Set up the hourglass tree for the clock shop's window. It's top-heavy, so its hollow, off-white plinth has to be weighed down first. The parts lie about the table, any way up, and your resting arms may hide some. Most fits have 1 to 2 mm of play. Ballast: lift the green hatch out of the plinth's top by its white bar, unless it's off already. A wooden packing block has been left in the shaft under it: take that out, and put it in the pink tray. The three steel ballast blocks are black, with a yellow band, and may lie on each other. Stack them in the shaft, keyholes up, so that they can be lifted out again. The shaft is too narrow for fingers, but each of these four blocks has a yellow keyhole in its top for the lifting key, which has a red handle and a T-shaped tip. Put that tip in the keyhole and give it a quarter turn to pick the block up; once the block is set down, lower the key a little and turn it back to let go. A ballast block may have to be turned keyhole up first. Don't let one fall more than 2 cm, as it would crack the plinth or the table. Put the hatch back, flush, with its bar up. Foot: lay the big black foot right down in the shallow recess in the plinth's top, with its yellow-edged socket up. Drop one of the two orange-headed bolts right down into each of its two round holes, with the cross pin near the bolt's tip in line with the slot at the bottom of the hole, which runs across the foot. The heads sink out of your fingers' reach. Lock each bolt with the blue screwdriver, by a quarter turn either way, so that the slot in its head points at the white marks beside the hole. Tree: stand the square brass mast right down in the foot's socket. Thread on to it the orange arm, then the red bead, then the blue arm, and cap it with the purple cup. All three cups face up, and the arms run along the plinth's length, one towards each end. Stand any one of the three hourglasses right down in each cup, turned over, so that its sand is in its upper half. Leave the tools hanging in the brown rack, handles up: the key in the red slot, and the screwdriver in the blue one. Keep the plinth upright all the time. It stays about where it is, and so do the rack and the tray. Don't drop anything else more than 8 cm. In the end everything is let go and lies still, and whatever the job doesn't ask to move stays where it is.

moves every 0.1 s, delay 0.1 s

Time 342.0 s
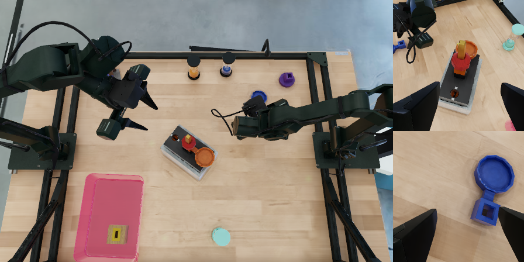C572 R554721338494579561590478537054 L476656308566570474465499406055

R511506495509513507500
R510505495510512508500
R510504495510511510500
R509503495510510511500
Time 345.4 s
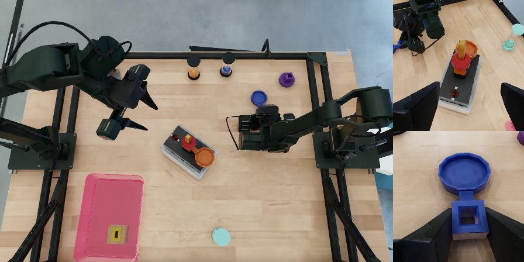C572 R560730345496558581600500505026 L476656308566570474465499406055

R500490500
R499487499
R499487500
R499487500
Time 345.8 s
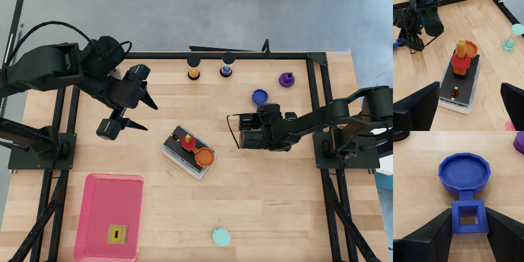C572 R561727344496559581600500505026 L476656308566570474465499406055

R499487500
R499487499
R500488499
R500492500
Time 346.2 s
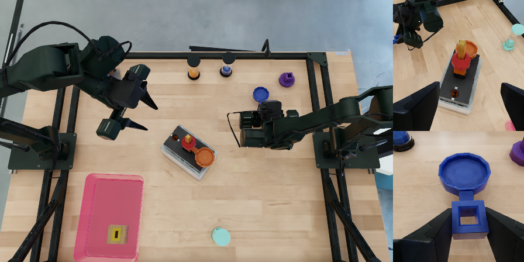C572 R561722344496559581600500505026 L476656308566570474465499406055

R499497500
hold
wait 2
L499498501499500497500
L494492504495499490500
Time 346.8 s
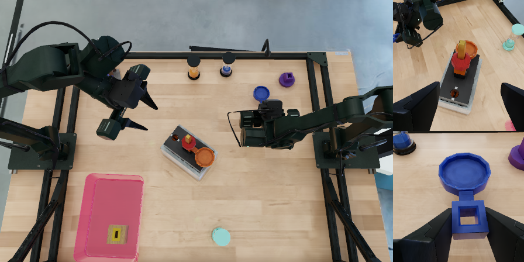C572 R561721344496559581600500505026 L476656308567570474465499406055

L488487507492499483500
L482485507491500479500
L481487504494501480500
L486493501497501487500
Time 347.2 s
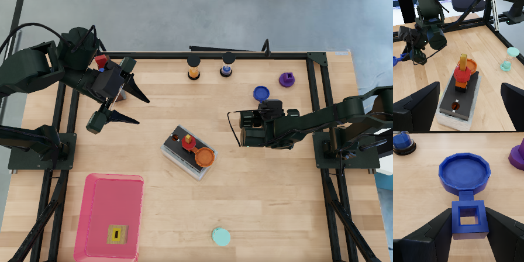C572 R560721344496559581600500505026 L470651311581550470466498406055

L494497500499501494500
hold
hold
hold
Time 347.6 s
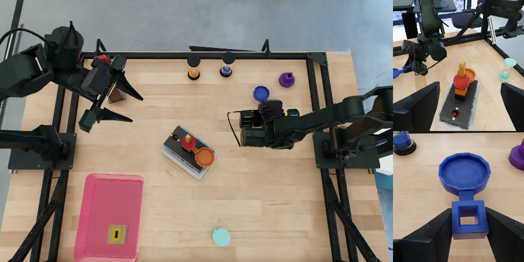C572 R560721344496559581600500505026 L468650311585542468465499406055

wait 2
R495492501500499500490
R484472504500496500490
R474447507500494500490
R475430509500493499490
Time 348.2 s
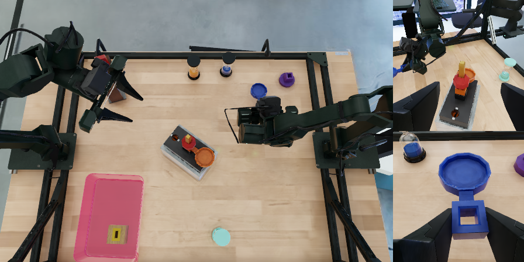C572 R556713345493559580600501508026 L468650311585542468465499406055

R484429508500493500490
R495450506500495500490
R498479503
R500497500
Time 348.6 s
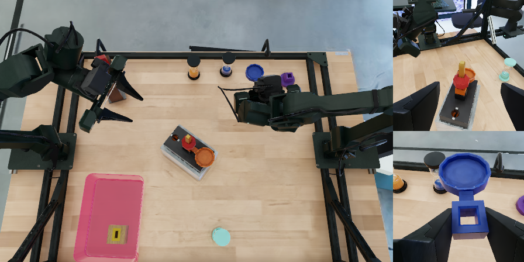C572 R550690348487559580599500516026 L468650311585542468465499406055

hold
hold
hold
R495498498500498499490
R481492492500493499490
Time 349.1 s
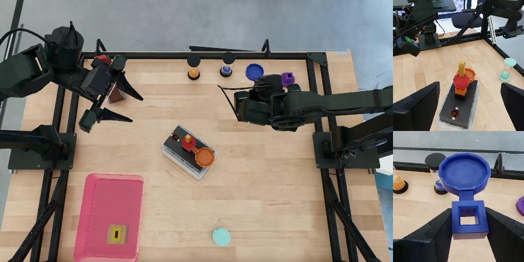C572 R550690348487559580599500516026 L468650311585542468465499406055

R462484483499487500490
R446477473498481500490
R435472463498477500490
R431469454499474500490
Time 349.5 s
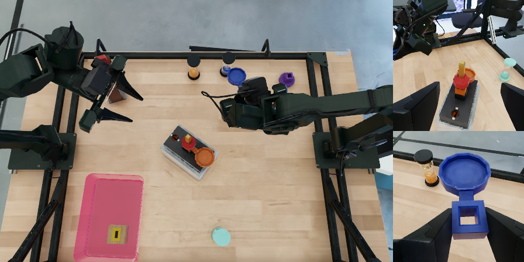C572 R534683340472560575594500535026 L468650311585542468465499406055

R432467445500473500490
R437468441501473501490
R446470441502475501490
R457474446502478502490
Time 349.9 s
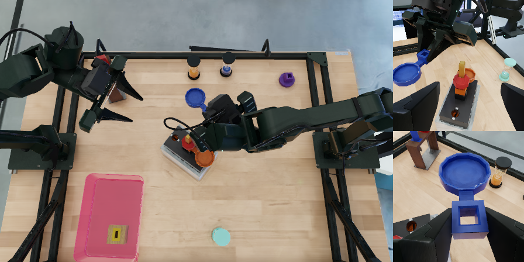C572 R508671317447560559574500567026 L468650311585542468465499406055

R469481457502483502490
R482488473501489501490
R492495489500496500490
R498499498
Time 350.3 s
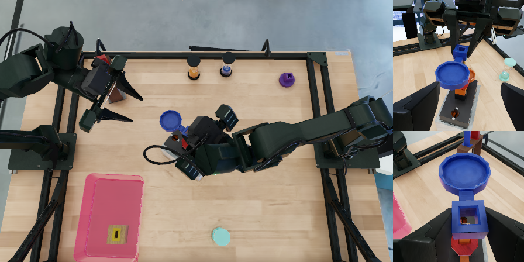C572 R497665302434558548559499581026 L468650311585542468465499406055

hold
hold
hold
R500503500
R500505500
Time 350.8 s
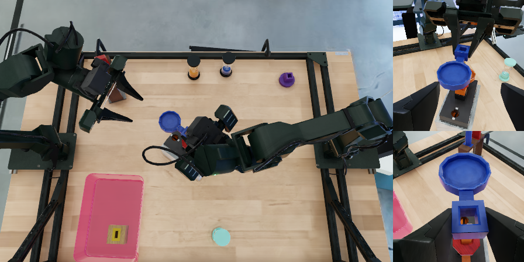C572 R497665301434558548558499581026 L468650311585542468465499406055

R500507500
R500506500501500501490
R500504500
R499503500
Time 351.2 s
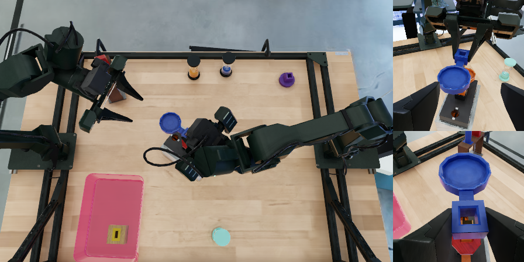C572 R497668302434558548559499581026 L468650311585542468465499406055

R499502500
R500503501
R500503501
R500503501
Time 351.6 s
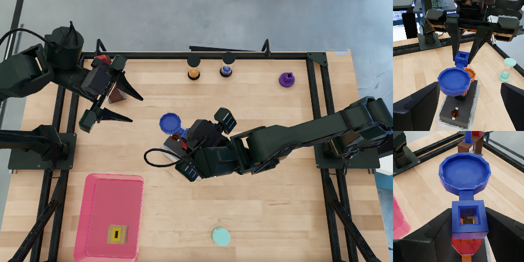C572 R497669302434558548559499581026 L468650311585542468465499406055

R500502500
R500503500
R500505500
R500506500
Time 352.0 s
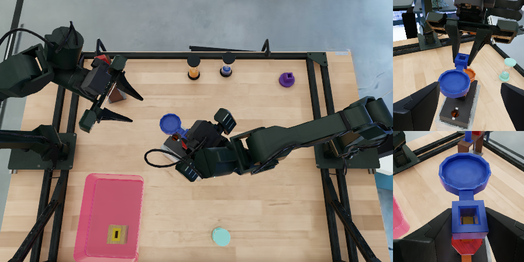C572 R497670302434558548559499581026 L468650311585542468465499406055

R500508500
R500505500
R500504500
R500504500
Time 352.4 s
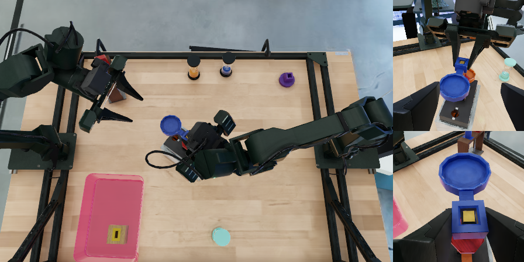C572 R497673302434558548559499581026 L468650311585542468465499406055

R499505500
R499504500
R500504501
R500504501
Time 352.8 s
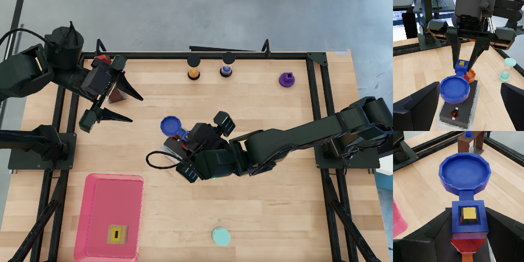C572 R497675302434557548559499581026 L468650311585542468465499406055

R500503500
R500503499
R500503500
R500503500
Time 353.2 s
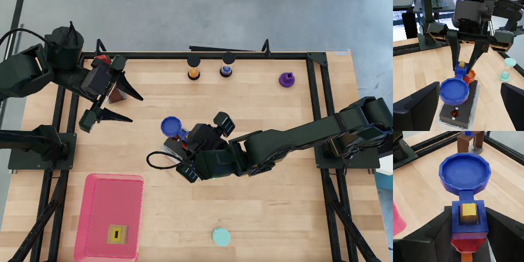C572 R497676302434558549559499581026 L468650311585542468465499406055

R500503500
R500503500
R500503500
R500503500
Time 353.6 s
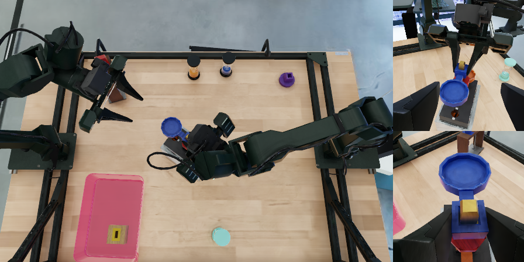C572 R497677302434558549559499581026 L468650311585542468465499406055

hold
R499501500
R499501500
R500501500
R500502500
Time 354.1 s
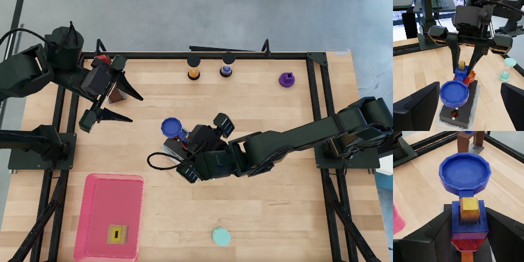C572 R497678302434557549559499581026 L468650311585542468465499406055

R500503500
hold
hold
hold
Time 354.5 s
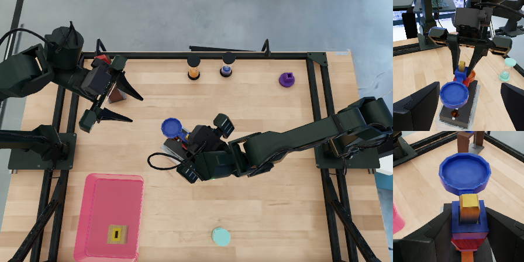C572 R497679302434557549559499581026 L468650311585542468465499406055

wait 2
R500500500500500500514
R500500500500500500512
R500500500500500500510
hold
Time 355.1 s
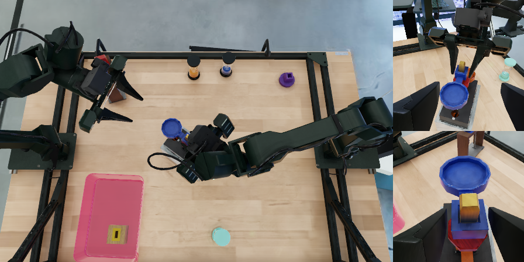C572 R497679302434557549559499581036 L468650311585542468465499406055

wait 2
R503498498
R506495496
R507494494
R507493495
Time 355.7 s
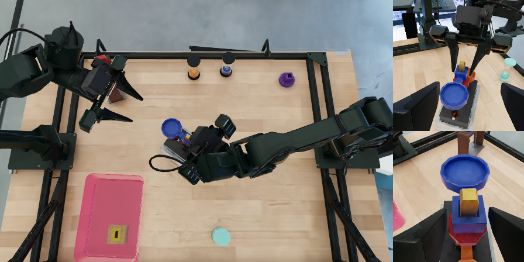C572 R498678301434558548558499581036 L468650311585542468465499406055

R508492495500500500518
R509491493500500500518
R509492493500500501511
R509491493
